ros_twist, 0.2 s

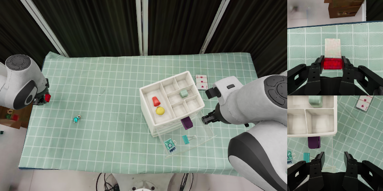R 391 -236 248, 13 5 -99, 41 -91 1, 41. L 509 500 74, 1 25 -97, 100 -5 0, 35. Camera 202 -8 875, 39 3 -92, 5 -100 -2

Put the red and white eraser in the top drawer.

right_twist: {linear: {x: 0.074, y: -0.133, z: 0.019}, angular: {x: -0.04, y: 0.10, z: 0.03}}
right_gripper: {position: 0.041}
left_twist: {linear: {x: -0.060, y: -0.121, z: 0.079}, angular: {x: 0.01, y: 0.00, z: -0.23}}
left_gripper: {position: 0.000}
